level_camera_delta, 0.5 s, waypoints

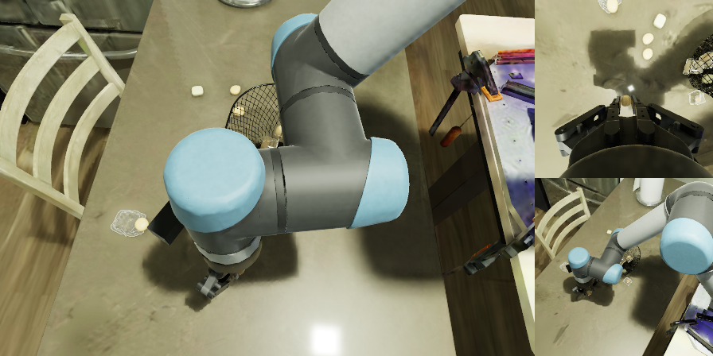R -40 517 121, 0 100 0, 53 0 85, 21. Camera 591, 1 89 46, 100 -1 0

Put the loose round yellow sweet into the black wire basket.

R519425587497491493479
